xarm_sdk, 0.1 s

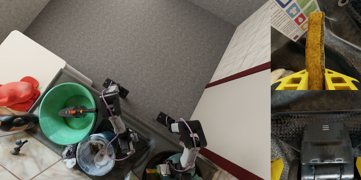R 280 75 99, 23 45 -86, 81 -58 -9, 94. L 304 325 194, 67 -41 -62, -72 -58 -38, 15. Camera 62 -24 1149, -13 -8 -99, -54 84 0
right.set_servo_cartesian([279.5, 75.3, 98.6, -174.1, -30.0, 51.4])
right.set_gripper_position(850)
left.set_servo_cartesian([304.4, 324.9, 194.4, -148.4, -43.1, -73.7])
left.set_gripper_position(137)

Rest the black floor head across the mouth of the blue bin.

right.set_servo_cartesian([292.9, 82.7, 87.5, -173.9, -31.3, 51.1])
left.set_servo_cartesian([304.2, 324.8, 194.3, -148.4, -43.1, -73.7])
left.set_gripper_position(98)
